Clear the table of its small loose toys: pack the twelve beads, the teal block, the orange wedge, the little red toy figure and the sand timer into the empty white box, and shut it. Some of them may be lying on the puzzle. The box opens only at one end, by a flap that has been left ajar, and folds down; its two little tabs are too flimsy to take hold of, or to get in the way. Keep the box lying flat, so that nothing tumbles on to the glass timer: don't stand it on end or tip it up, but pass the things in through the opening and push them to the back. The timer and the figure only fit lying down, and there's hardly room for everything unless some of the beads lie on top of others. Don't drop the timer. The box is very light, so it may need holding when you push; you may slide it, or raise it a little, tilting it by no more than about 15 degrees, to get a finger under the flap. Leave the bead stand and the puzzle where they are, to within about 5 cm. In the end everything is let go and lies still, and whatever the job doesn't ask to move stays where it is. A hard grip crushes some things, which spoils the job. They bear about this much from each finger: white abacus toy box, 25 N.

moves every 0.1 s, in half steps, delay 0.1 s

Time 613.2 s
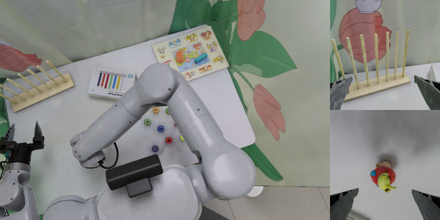C576 R437778291485596526412499453065e503683312 L381746300487531594599500513079e421712169

R501550510
R499558510
R497550508
R497540506e501540490
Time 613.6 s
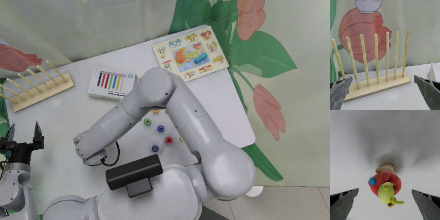C576 R436789294486596526412499453065e503688311 L381746300487531594599500513079e421712169

R497524503500500497492e504534493
R503514497497502497492
R500506497500502500460
R499504499500502500460
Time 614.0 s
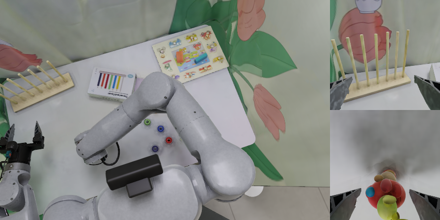C576 R436792294487596526412500453051e503692310 L381746300487531594599500513079e421712169

R499504499499500499460
R501502499500500500460
R501502499500500500460
R503502497499500499460
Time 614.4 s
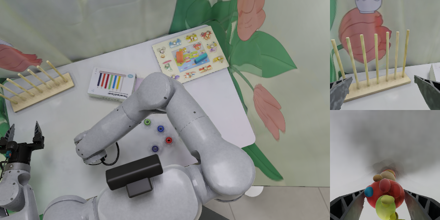C576 R435792294486595527411500454042e503692310 L381746300487531594599500513079e421712169

R503502497
R503502497
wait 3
R503482497
R504464499497502500490
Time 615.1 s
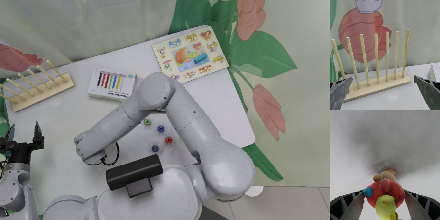C576 R437791293488596525411501454042e504691311 L381746300487531594599500513079e421712169

R508432511490514499490
R520414523486526494490
R525438537480538494490
R532472541475546494490
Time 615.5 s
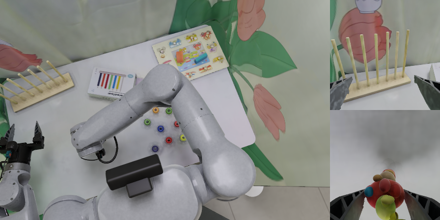C576 R441779295495599515405500469042e510688315 L381746300487531594599500513079e421712169

R538488547472552494490
R539490543470552498490
R541492544470552501490
R542492545470552501490
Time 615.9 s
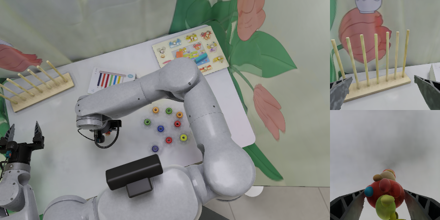C576 R449777302500600493400500505042e522690319 L381746300487531594599500513079e421712169

R541492544472552506490e579508514
R541492544472552508490e586508510
R544492547473552510490
R544492544473554513490
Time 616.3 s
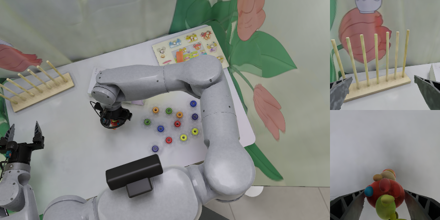C576 R457775309488595473409500541042e539693321 L381746300487531594599500513079e421712169

R548496545476552515490
R552500550477552517490
R558506553479552518490
R562508557480552520490
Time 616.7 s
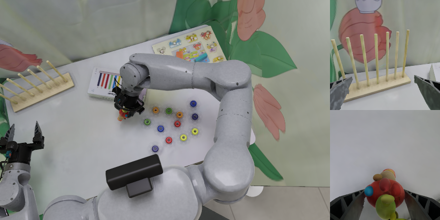C576 R465775317464586465430500571042e559697317 L381746300487531594599500513079e421712169

R566512561483552523490
R569516564486554523490
R572520561486554523490e586520439
R572520561489552523490e577518438
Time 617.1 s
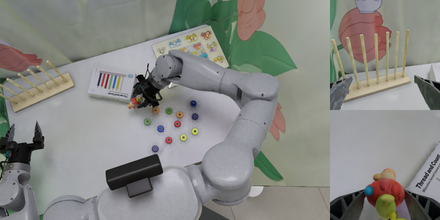C576 R477776329437573474461499592042e577701307 L381746300487531594599500513079e421712169

R573522562491554525490
R573522562494552525490
R555528550497546520490
R532530541499542518490
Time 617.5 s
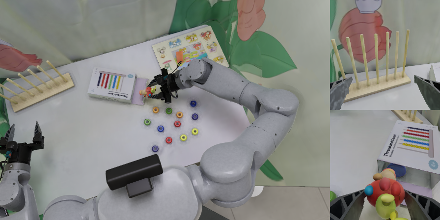C576 R489780342419558499498499600042e588704297 L381746300487531594599500513079e421712169

R506532528499536518490
R496538527501534516490
R484530518503526514490
R486524511501520510490
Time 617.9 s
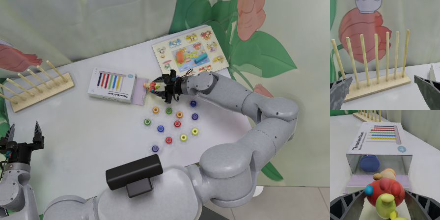C576 R489786348414548520523500597042e589708293 L381746300487531594599500513079e421712169

R491510508500510506490
R496502501
R499496504
R499496504
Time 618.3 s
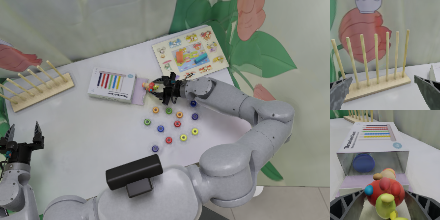C576 R488788349414546524527501596042e588710292 L381746300487531594599500513079e421712169

R499496504
R497496503
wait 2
R486504506500500497490
R470510510500500494490
R453512513
R446514514501500501490
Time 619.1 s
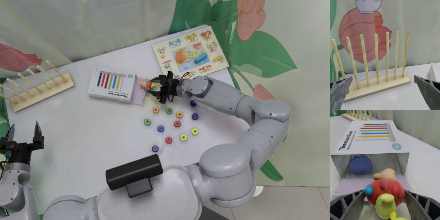C576 R483789351415548524527500596042e584713294 L381746300487531594599500513079e421712169

R445514513501500507490
R446514511501500510490
R449514511503500508490
R452512511503500508490
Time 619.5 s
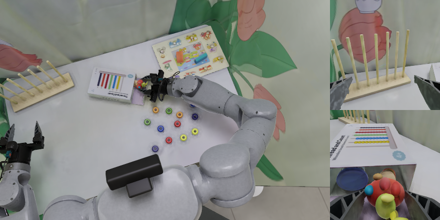C576 R473792354413543525528500596042e576718296 L381746300487531594599500513079e421712169

R456508510501500507490
R458508508500500506490
R463504508
R470502507501498504490
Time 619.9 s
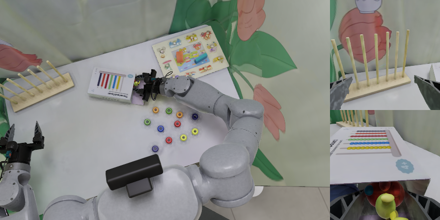C576 R465794356412539526528500596042e568722297 L381746300487531594599500513079e421712169

R482500504503498503514
R490502504500500500508
R496500501500500500505
hold
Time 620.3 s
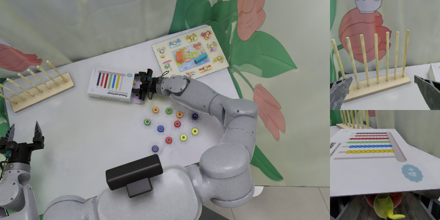C576 R462794356411538525527500596047e565723298 L381746300487531594599500513079e421712169

hold
hold
R518500496
R535498490
R562500483
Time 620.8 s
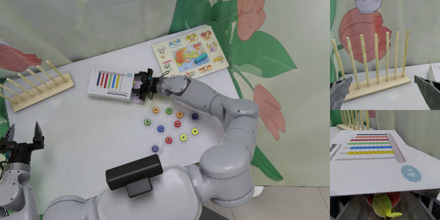C576 R465793356411537525527499596047e569722297 L381746300487531594599500513079e421712169

R579500478
R599486478497506494500
R610472481496510490500
R603472510497530492500
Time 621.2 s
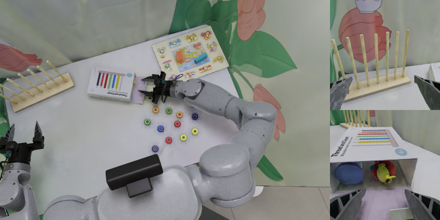C576 R482789351412539527530500595047e581716293 L381746300487531594599500513079e421712169

R593482537499550493500
R578486536497554497500e545484458
R573488537497556497500e533492462
R571492537494556497500
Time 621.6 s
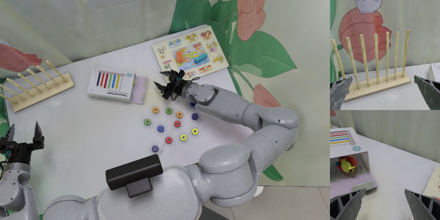C576 R497785361429542556561499579047e591711287 L381746300487531594599500513079e421712169

R566492536496554499500
R565490543497556497500
R564492541496556499500
R548498545499550501500
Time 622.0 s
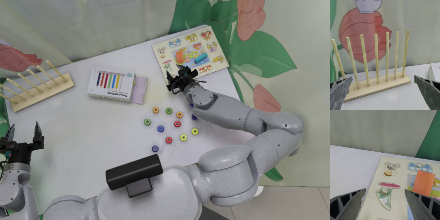C576 R515783372464545582591499541047e592712283 L381746300487531594599500513079e421712169

R539512551499548501500
R525518543499536501500e460548497
R510512533499524501500e465538498
R507512513499514501500
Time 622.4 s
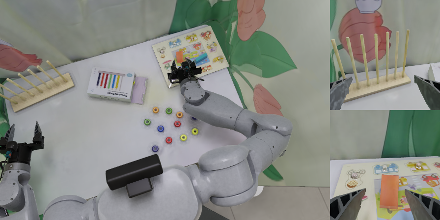C576 R522785381487545588599499514047e587718284 L381746300487531594599500513079e421712169

R499506501
hold
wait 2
R503510511500498500500
R503522520500496500500
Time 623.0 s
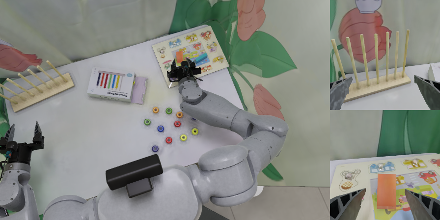C576 R521786382488545588599500513047e585721284 L381746300487531594599500513079e421712169

R503530531
R498536535500496500500
R494532531
R496524524
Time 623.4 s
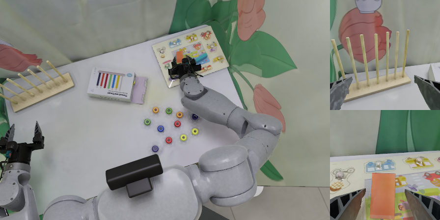C576 R522793389486545588599500516047e580723286 L381746300487531594599500513079e421712169

R493512513500500500494
R494506506500500500494
R496504501500500500471
R497504500500500500474
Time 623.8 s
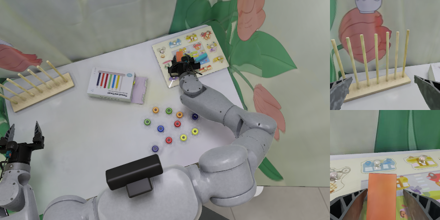C576 R522795391486545588599500515037e578724287 L381746300487531594599500513079e421712169

R496502499500500500486
R499502499500500500489
R499502499500498500489
R499502499500498500489
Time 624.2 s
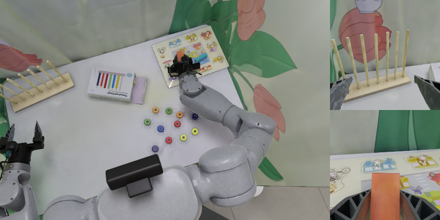C576 R521795391486545588599500515029e578725287 L381746300487531594599500513079e421712169

hold
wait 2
R500484497
R500464497
R486446486500486500490
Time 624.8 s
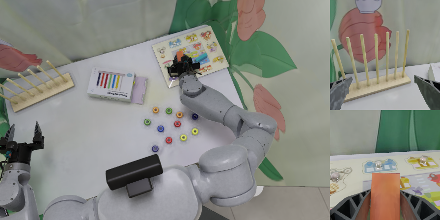C576 R521792390486545588599500516029e580722287 L381746300487531594599500513079e421712169

R475440474497472500490
R465466459497458500490
R456492448499446499490
R456510439497444497490
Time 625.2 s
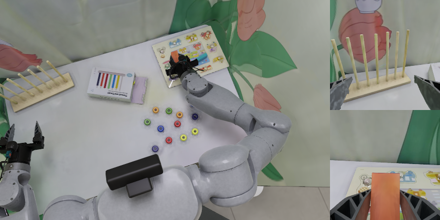C576 R512786382460547579589501545029e587716287 L381746300487531594599500513079e421712169

R458508443499444496490
R455504449500444497490
R456504450500444497490e499496507
R453504450500444497490e490504510
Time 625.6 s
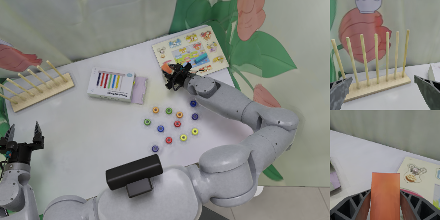C576 R501788368431550553561500579029e589712288 L381746300487531594599500513079e421712169

R451504450499446499490
R449502452499448499490
R451500456501450499490
R460498472501464499490
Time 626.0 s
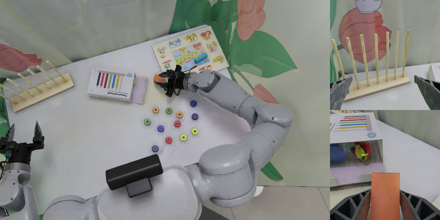C576 R492790356417552521525500597029e586713291 L381746300487531594599500513079e421712169

R470496484500476500490
R484494493501488501490
R493496501
hold
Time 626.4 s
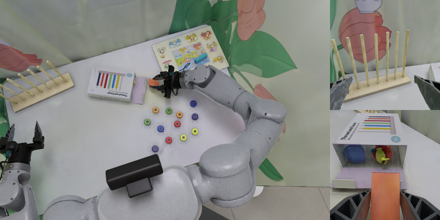C576 R488790354415552513515500599029e582714294 L381746300487531594599500513079e421712169

hold
R497498500
R497498500
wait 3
R482504499499500493490
R465510496497500486490
R446506497499498490490
R441506503
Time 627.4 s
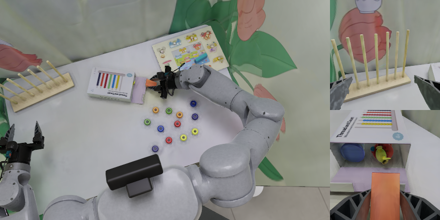C576 R483792353419558512515500599029e579715296 L381746300487531594599500513079e421712169

R439508507500502500490
R443510508500506503490
R445510510501510507490
R448512510501512510490
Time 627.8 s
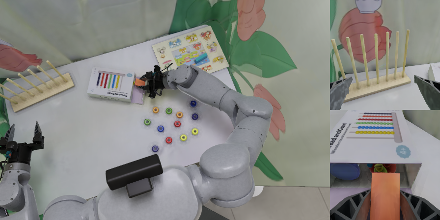C576 R471793356419556516519499598029e572719298 L381746300487531594599500513079e421712169

R448510507500512511490
R448508507500512511490
R458508506501508513490
R469508503503506514490
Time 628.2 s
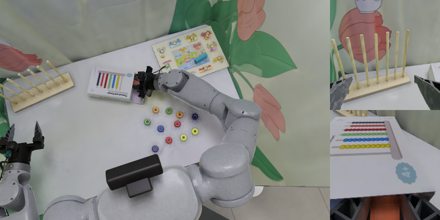C576 R461795357416549523526499596029e566724297 L381746300487531594599500513079e421712169

R483508503500504508514
R490506499499502501508
hold
hold
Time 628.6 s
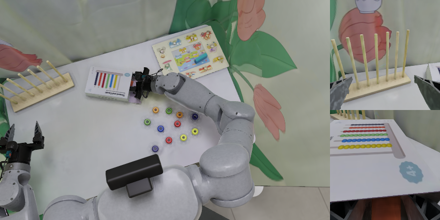C576 R459796358415546525529500596037e563726296 L381746300487531594599500513079e421712169

hold
hold
R520496494
R540494489
R569494485
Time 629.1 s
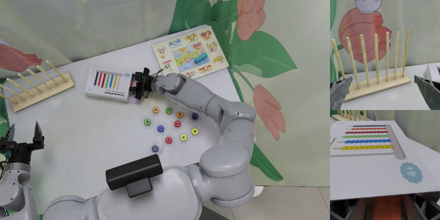C576 R461795357415546525528500596037e565725296 L381746300487531594599500513079e421712169

R584492479
R599482478
R609472476500502500500
R624474503501516501538
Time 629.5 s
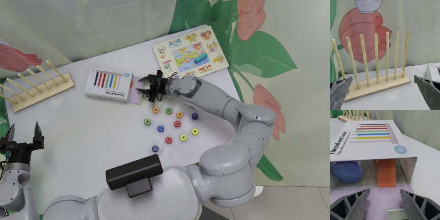C576 R476791352414545525528500596037e579720291 L381746300487531594599500513079e421712169

R634482524500528500538
R637488536500534500524
R634490541501536499505e552468456
R631494544501538499500e543472458
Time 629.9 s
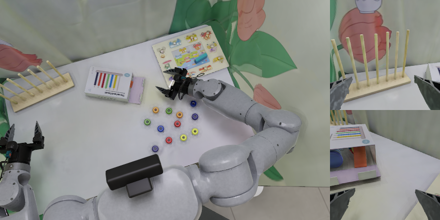C576 R505785360422542545550499587073e594710284 L381746300487531594599500513079e421712169

R629494541499540501500
R630496540500538500500
R629492544501536499500
R620500553501536499500
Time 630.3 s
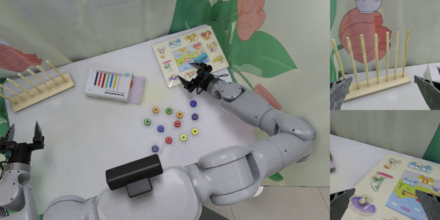C576 R527783368435541564570501571073e599705279 L381746300487531594599500513079e421712169

R613504560501536499500
R579508548499526499500
R552508536499516499500
R523504520500508500500e496514493
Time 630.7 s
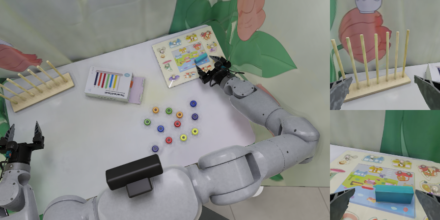C576 R546784379450541576584500555073e601704278 L381746300487531594599500513079e421712169

R507500507e499510493
R500504497
R503504497
hold
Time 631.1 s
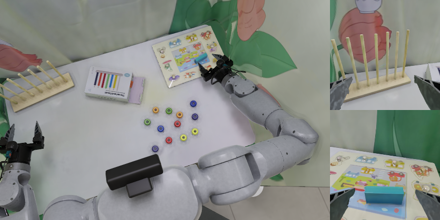C576 R548784381452541578585500553073e600706277 L381746300487531594599500513079e421712169

hold
R496512507
R491522514500504500500
R483528525
R479534530
